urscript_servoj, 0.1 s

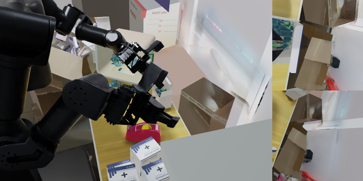R joints 22 -9 -24 -153 15 72 51, 356 -332 296, 78 20 -59, 26 -97 1, 107. L joints -29 20 -55 -87 87 24 49, 487 -17 119, 56 -28 -78, -2 -95 32, 7. Camera 55 -836 877, 27 71 -65, 93 -36 0
servoj([0.3833, -0.1571, -0.4109, -2.6652, 0.2587, 1.2626, 0.8861]) # right
rq_move(0) # right
servoj([-0.5062, 0.3463, -0.9679, -1.5252, 1.5256, 0.4169, 0.8622]) # left
rq_move(239) # left

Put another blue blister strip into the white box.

servoj([-0.5347, 0.3302, -0.9851, -1.4515, 1.5067, 0.4336, 0.7739]) # left
rq_move(254) # left
